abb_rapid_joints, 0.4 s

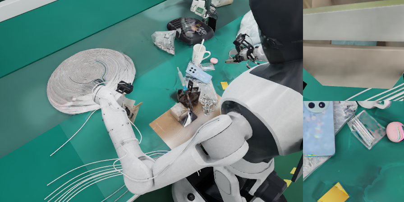R joints -119 -60 123 -134 -47 -15 50, 363 -356 204, 81 19 -56, 26 -96 5, 120. L joints 56 -40 -74 -94 24 -51 -88, 447 339 183, 21 -28 -94, -90 -42 -8, 98. Camera -81 568 1106, 44 -34 -83, -62 -78 0
T_ROB_R: MoveAbsJ [-119.0,-59.8,122.7,-133.7,-46.7,-14.7,49.6], vmax, fine, tool0;
T_ROB_R: g_MoveTo 120.2;
T_ROB_L: MoveAbsJ [56.2,-40.4,-74.1,-93.5,23.8,-51.4,-87.6], vmax, fine, tool0;
T_ROB_L: g_MoveTo 98.0;

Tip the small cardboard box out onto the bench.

T_ROB_L: MoveAbsJ [21.1,-26.1,-19.5,-95.3,28.1,-57.3,-75.3], vmax, fine, tool0;
T_ROB_L: g_MoveTo 87.1;
